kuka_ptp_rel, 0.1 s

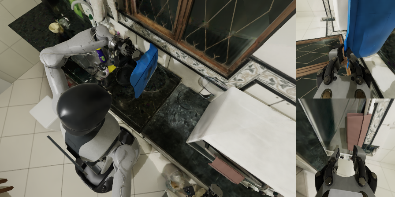R joints -19 54 12 -82 -80 -4 -61, 189 -701 310, 96 4 -26, 26 1 96, 39. L joints 127 47 -147 -79 71 -14 53, 487 50 425, 16 -95 -26, -4 26 -97, 9. Camera 120 -318 1149, 26 21 -94, 62 -78 0

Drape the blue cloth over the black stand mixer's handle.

R: GRIP(40.4)
L: PTP_REL {A1 0.58, A2 0.05, A3 0.67, A4 3.78, A5 1.19, A6 -0.11, A7 3.59}
L: GRIP(0.0)
